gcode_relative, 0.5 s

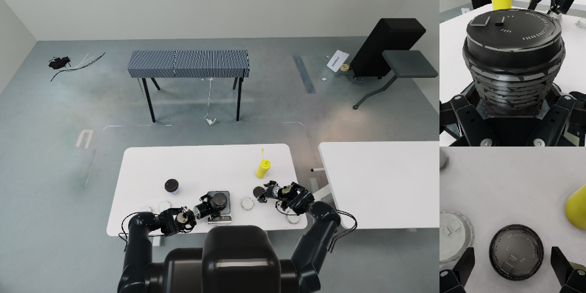R 416 -265 54, 31 37 -87, 78 -63 1, 87. L 348 -9 65, 45 -78 -43, -87 -49 0, 84. Camera 56 4 1252, 49 -1 -87, -2 -100 1

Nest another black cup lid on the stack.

T1 G91 G1 X8.2 Y-4.7 Z-13.7 A-0.6 B0.4 C-0.7 S87.4
T2 G91 G1 X0.0 Y0.0 Z0.0 A0.0 B0.0 C0.0 S77.5
